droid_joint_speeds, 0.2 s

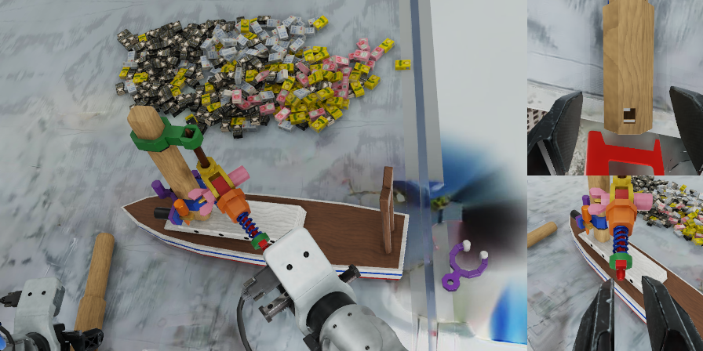R joints -4 -49 41 -22 33 2 -3, 252 -61 170, 70 62 -35, 67 -74 2, 17. L joints 13 48 -11 -10 -63 39 25, 178 252 26, 43 7 -90, 14 -99 -1, 59. Camera 0 -198 717, 53 25 -81, 14 -97 -21

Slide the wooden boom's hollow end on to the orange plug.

[0.00, 0.00, 0.00, 0.00, 0.00, 0.00, 0.00, 0.79, -0.07, -0.04, -0.06, 0.13, 0.07, -0.04, -0.06, 0.27]
